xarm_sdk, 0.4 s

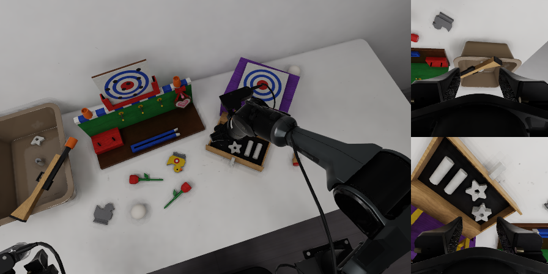R 400 -168 75, 27 2 -96, -10 100 -1, 55. L 203 329 212, 62 12 -78, -17 99 1, 55. Camera 130 -7 767, 37 -11 -92, -30 -96 0
right.set_servo_cartesian([400.3, -167.5, 74.9, -179.4, 15.8, -174.3])
right.set_gripper_position(467)
left.set_servo_cartesian([202.9, 329.4, 212.2, 179.3, 39.1, -170.6])
left.set_gripper_position(470)

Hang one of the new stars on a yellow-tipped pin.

right.set_servo_cartesian([402.2, -166.5, 72.8, -179.3, 15.8, -174.1])
right.set_gripper_position(458)
left.set_servo_cartesian([199.6, 329.9, 209.3, 178.5, 37.7, -171.2])
left.set_gripper_position(476)
